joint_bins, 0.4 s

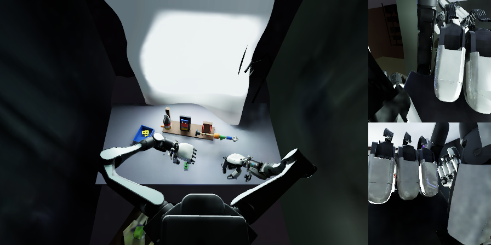R joints -77 -40 47 -15 53 -20, 234 -177 74, -56 73 -40, -83 -52 20, 20, tips 43 100 72, 45 53 77, 22 79 11, 36 77 -2, 48 76 -19. L joints 28 -60 59 97 -51 1, 289 75 93, -37 -1 -93, -5 -100 3, 38, tips 16 -106 83, 20 -40 83, 16 -73 18, 32 -72 8, 49 -71 -4. Camera -127 50 1248, 51 3 -86, 6 -100 0

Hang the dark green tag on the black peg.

128 128 128 128 128 128 72 128 128 128 128 128 128 128 128 128 128 128 128 128 128 128 138 119 127 126 133 124 103 128 128 128 128 128 128 128 128 128 128 128 128 128 128 128
